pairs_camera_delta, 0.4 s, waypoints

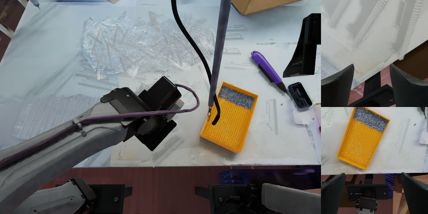R 317 -77 364, 0 -8 100, 100 2 0, 87. L -41 91 536, 15 23 96, 73 64 -26, 55. Camera 622, 0 -40 -92

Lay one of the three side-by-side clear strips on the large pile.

L: position x=+66 y=+33 z=+36 rotation rx=-1.2 ry=+2.4 rz=+4.8 grip=-1
